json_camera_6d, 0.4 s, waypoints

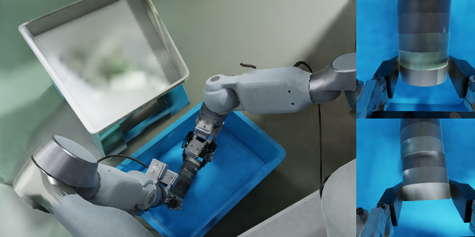R 44 140 1368, -24 69 69, -88 -45 15, 52. L -13 248 1339, 31 25 92, 85 35 -38, 52. Camera 1380, 0 -29 -96
{"right": {"position": [0.044, 0.140, 1.368], "rotation": [-0.411, 0.573, -0.709, -0.881, -0.450, 0.147], "gripper": 0.052}, "left": {"position": [-0.013, 0.248, 1.339], "rotation": [0.421, -0.901, 0.106, 0.853, 0.354, -0.384], "gripper": 0.052}}

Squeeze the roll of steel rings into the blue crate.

{"right": {"position": [0.041, 0.142, 1.365], "rotation": [-0.400, 0.569, -0.719, -0.886, -0.440, 0.145], "gripper": 0.016}, "left": {"position": [-0.012, 0.244, 1.338], "rotation": [0.424, -0.900, 0.102, 0.851, 0.357, -0.386], "gripper": 0.015}}
